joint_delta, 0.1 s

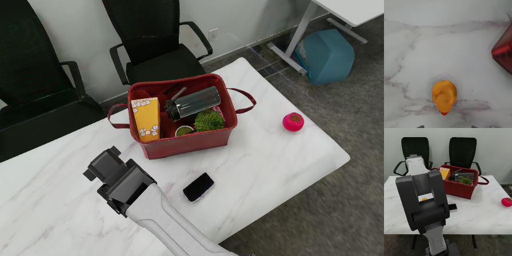R joints 1 97 86 -55 0 -1, 362 3 154, 41 0 -91, 3 -100 1, 63. Camera 158 5 775, 33 -39 -86, -76 -65 0

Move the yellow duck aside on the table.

R503548519459493490502
